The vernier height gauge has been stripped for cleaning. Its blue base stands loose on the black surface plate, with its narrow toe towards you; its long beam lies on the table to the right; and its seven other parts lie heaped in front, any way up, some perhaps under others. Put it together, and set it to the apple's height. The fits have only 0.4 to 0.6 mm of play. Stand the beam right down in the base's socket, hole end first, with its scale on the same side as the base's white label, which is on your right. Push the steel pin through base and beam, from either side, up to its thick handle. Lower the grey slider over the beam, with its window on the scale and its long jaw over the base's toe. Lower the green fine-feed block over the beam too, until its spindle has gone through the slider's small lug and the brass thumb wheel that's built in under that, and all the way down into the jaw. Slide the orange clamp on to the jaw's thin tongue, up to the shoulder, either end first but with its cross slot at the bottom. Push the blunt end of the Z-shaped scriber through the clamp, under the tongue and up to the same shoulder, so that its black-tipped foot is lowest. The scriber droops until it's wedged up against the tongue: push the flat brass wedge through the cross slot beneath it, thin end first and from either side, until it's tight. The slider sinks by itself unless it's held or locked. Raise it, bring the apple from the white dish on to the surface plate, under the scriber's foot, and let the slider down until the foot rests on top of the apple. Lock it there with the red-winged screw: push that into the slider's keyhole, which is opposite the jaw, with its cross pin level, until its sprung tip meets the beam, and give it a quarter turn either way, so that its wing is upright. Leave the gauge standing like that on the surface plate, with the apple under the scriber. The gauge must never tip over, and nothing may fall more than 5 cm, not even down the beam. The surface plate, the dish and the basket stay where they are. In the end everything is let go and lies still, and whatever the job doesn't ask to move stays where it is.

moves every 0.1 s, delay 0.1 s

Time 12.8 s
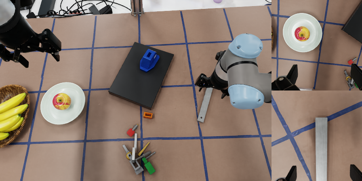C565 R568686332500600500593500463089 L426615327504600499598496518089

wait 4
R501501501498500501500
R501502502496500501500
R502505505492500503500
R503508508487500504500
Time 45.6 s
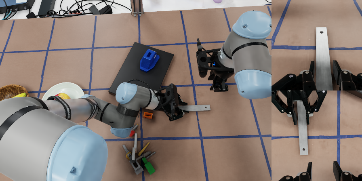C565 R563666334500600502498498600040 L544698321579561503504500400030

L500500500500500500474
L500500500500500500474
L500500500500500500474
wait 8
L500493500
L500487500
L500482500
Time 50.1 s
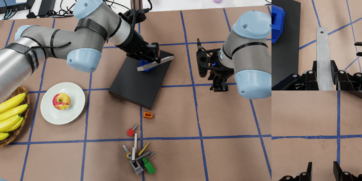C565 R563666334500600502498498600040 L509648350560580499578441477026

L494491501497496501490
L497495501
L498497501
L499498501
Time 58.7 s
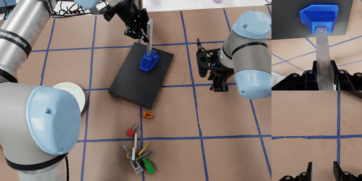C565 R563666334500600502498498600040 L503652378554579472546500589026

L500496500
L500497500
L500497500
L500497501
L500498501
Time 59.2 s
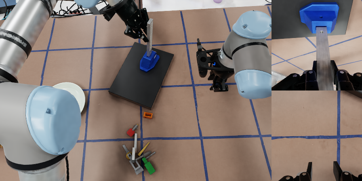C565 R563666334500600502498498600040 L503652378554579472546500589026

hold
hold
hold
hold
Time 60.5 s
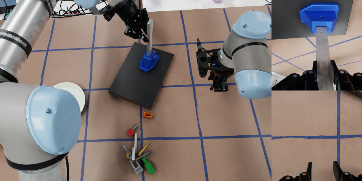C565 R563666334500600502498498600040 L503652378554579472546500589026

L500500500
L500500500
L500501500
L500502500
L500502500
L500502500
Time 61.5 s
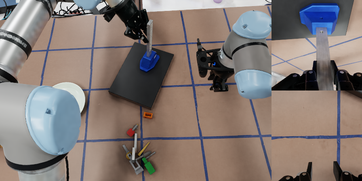C565 R563666334500600502498498600040 L503653378554579472546500589026

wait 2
L500503500
L500506500
L500508500
L500508500
L500508501
L500509501
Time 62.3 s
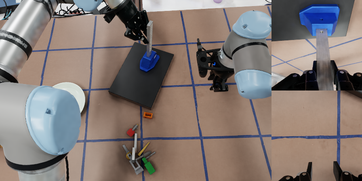C565 R563666334500600502498498600040 L503655378554579472546500589026

L500509501
L500510501
L500509500
L500509500
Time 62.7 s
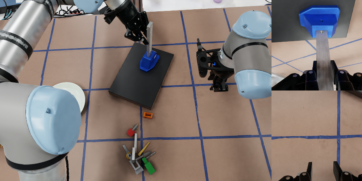C565 R563666334500600502498498600040 L503656378554579472546500589026

L500508500
L500508500
L500507500
L500507500
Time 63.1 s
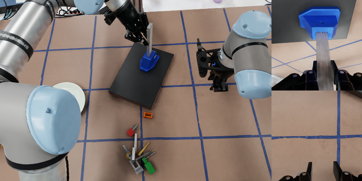C565 R563666334500600502498498600040 L503657378554579472546499589026

L500507500
L500507500
L500507500
L500506500
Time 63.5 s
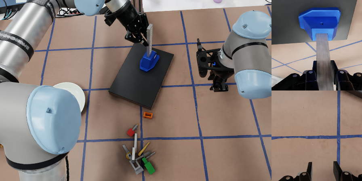C565 R563666334500600502498498600040 L503658378554579472546499589026

L500506500
L500505500
L500506500
L500506500
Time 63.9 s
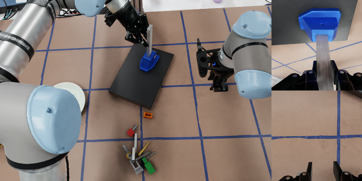C565 R563666334500600502498498600040 L503659378554579472546499589026

L500506500
L500506501
L500505500
L500504500
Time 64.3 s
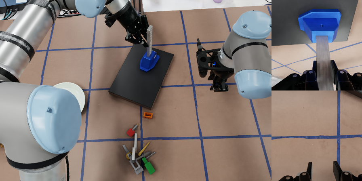C565 R563666334500600502498498600040 L503660378554579472546499589026

L500503500
L500503500
L500502500
hold
hold
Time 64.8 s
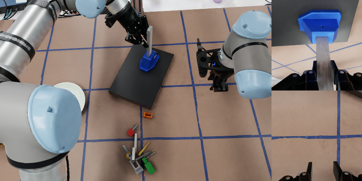C565 R563666334500600502498498600040 L503661378554579472546500589026

hold
hold
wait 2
L500500500500500500514
L500499500500500500514
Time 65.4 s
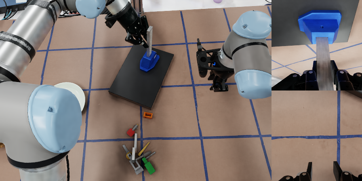C565 R563666334500600502498498600040 L503661378554579472546500589026

L500499500500500500514
L500499500500500500514
L500499501500500500513
hold
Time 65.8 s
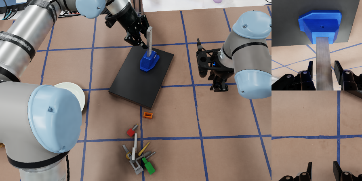C565 R563666334500600502498498600040 L503661378554579472546500589040

hold
hold
hold
hold
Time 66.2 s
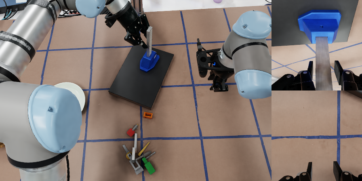C565 R563666334500600502498498600040 L503661379554579472546500589040

hold
L494492503
L483476508
L478468511
L480472509
L486480507
L492489503
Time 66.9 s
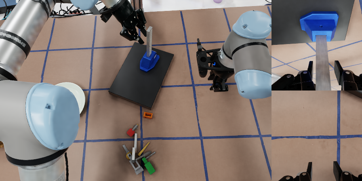C565 R563666334500600502498498600040 L499655381554579472546500589040

L496494502
L498497501
hold
hold
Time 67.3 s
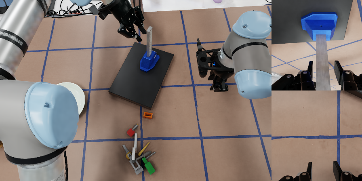C565 R563666334500600502498498600040 L497653381554579472546500589040

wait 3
L485488497
L457465491
L443453487
L449456488
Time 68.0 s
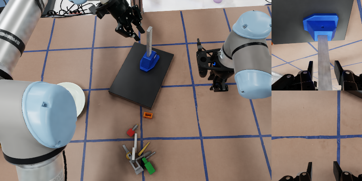C565 R563666334500600502498498600040 L493650381554579472546500589040

L464468490
L479481494
L490490496
L495494498
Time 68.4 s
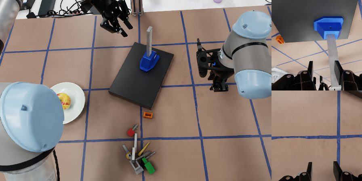C565 R563666334500600502498498600040 L483642378554579472546500589040

L498497498
L499498499
hold
hold
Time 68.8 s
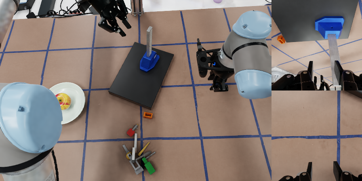C565 R563666334500600502498498600040 L482641378554579472546500589040

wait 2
R488503495500498501500
R459509480500492504500
R418518456499484508500
R379526424498475512500
R394522431498478511500
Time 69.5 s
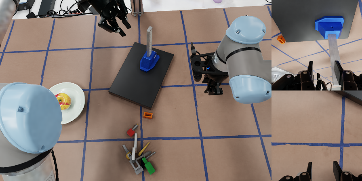C565 R555668330497600502493498600040 L482641378554579472546500589040

R380526405496473513500
R412519425497480510500
R403522402495475511500
R429516423496481509500
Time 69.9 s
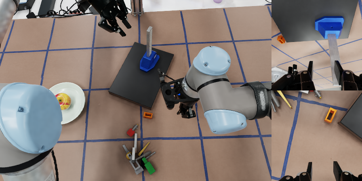C565 R528674310488599498473499596040 L482641378554579472546500589040

R424518404495478510500
R430517398495478510500
R442515407495480509500
R459511430496486506500
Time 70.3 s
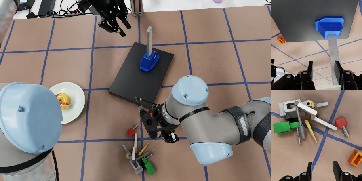C565 R507679285480597490454500589040 L482641378554579472546500589040

R476507455498491504500
R488503476499495502500
R494501488
R497500494
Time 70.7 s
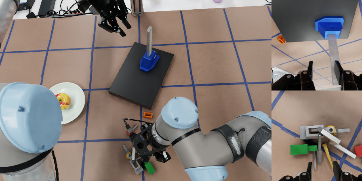C565 R502681275478597486448500585040 L482641378554579472546500589040

R498500497
hold
hold
hold
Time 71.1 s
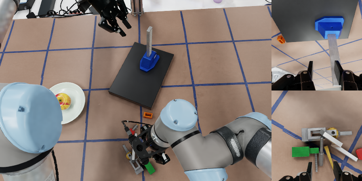C565 R502681274478596486447500585040 L483641378554579472546500589040

hold
hold
R499506500500500500490
R498512499500501500490
R496517498500501500490
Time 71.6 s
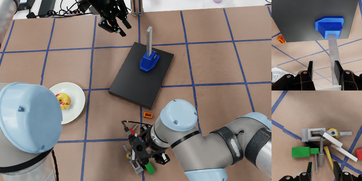C565 R501681274477596486447500585040 L483641378554579472546500589040

R496517497
R496519497
R496520496
R495522496
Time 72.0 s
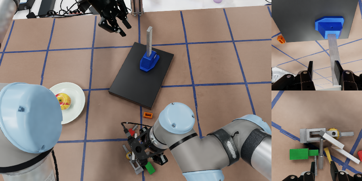C565 R500685273477596487448500585029 L483641378554579472546500589040

R495523496
R495523496
R496520497
R497516497
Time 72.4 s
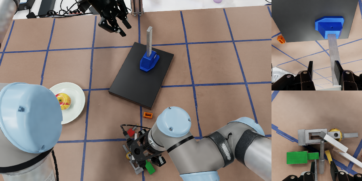C565 R499690273477596487448499585029 L483641378554579472546500589040

R498512498
R498509498
R499507499
R499506499
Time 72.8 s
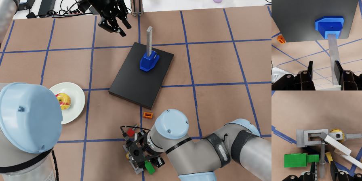C565 R499693272477596487448499585029 L483641378554579472546500589040

R499506499
R499505499
R499504499
R500503499499500500470
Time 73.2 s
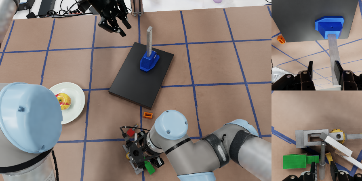C565 R498694272477596487448499585029 L483641378554579472546500589040

R500502499499500500470
R500501499499500500470
hold
R501500500500500500485
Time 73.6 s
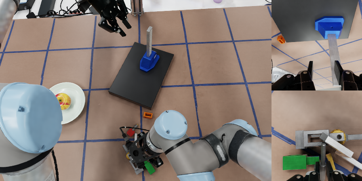C565 R498694272477596486448500585012 L483641378554579472546500589040

R501500500500500500489
R501494500500500500489
R501488500500500500489
R501482500
R500476502
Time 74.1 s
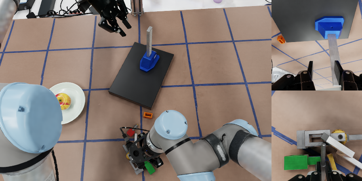C565 R498694271477596485448501585011 L483641378554579472546500589040

R499474502
R499473502
R499477502
R499483502
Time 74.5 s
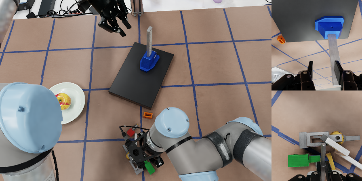C565 R498689271477596485448501585011 L483641378554579472546500589040

R499488502
R499493502
R499495501
R500496501
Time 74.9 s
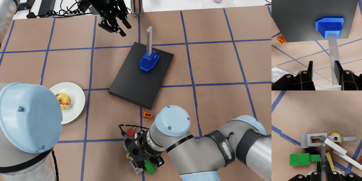C565 R498686271477596485448501585011 L483641378554579472546500589040

R500497501
R500497501
R500498501
hold
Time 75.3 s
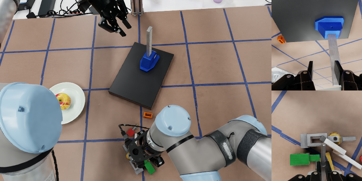C565 R498685272477596486448500585011 L483641378554579472546500589040

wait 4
R503503502501500498490
R512507508503500492490
R525511517507500485490
R539514527512500476490
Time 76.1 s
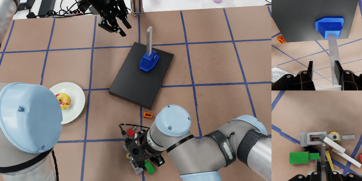C565 R500685273480597488448500585011 L483641378554579472546500589040

R551513537516499469490
R559509545520499465490
R560501551522499463490
R557494551523499465490
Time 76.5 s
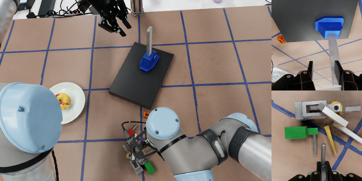C565 R511688281502600499448502585011 L483641378554579472546500589040

R548488547521499469490
R535487536517499476490
R522490524511499484490
R512494514507500491490
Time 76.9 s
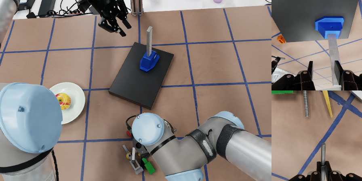C565 R523686292528595516447501585011 L482641378554579472546500589040

R506497507503500495490
R503499503
hold
hold
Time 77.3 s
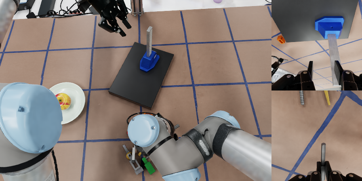C565 R525685295533592520447500585011 L482641378554579472546500589040

hold
hold
R499506500
R499512500
R499518500
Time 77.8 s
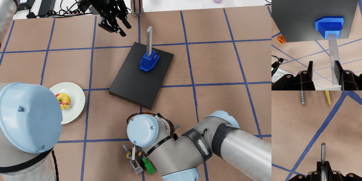C565 R525686295534592520447501585011 L482641378554579472546500589040

R500522500
R500519499
R501519499
R501520499
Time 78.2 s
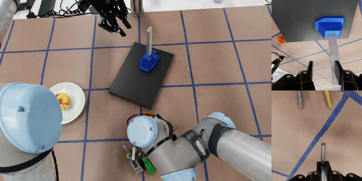C565 R525690295534592520447500585011 L482641378554579472546500589040

R501522499
R501523500
R501519500
R501514500
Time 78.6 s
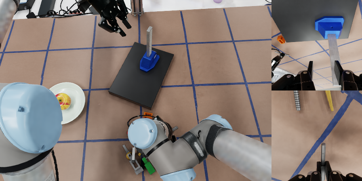C565 R525695295534592520447500585011 L482641378554579472546500589040

R501510500
R501507499
R501506499
R501506499
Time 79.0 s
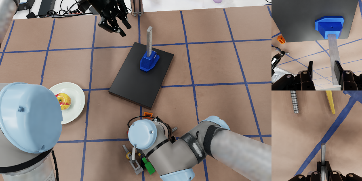C565 R525698295534592520447500585011 L482641378554579472546500589040

R501505500
R501504500
R501503500
R501502500500500500514
